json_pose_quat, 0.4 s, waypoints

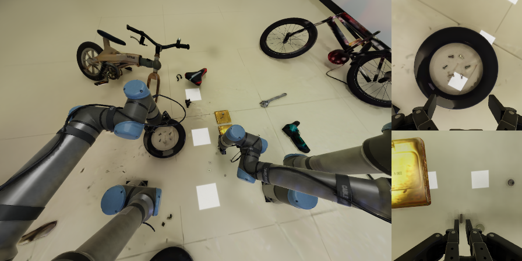R 283 -109 33, -1 0 -100, -100 -7 1, 15. L 365 276 203, 0 0 -100, 59 -80 0, 88. Camera 105 87 807, 37 -3 -93, -1 -100 3
{"right": {"position": [0.283, -0.109, 0.033], "rotation": [0.003, 0.732, -0.682, -0.002], "gripper": 0.015}, "left": {"position": [0.365, 0.276, 0.203], "rotation": [0.001, -0.950, -0.313, 0.000], "gripper": 0.088}}

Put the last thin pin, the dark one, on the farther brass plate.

{"right": {"position": [0.283, -0.112, 0.015], "rotation": [0.004, 0.731, -0.683, -0.002]}}
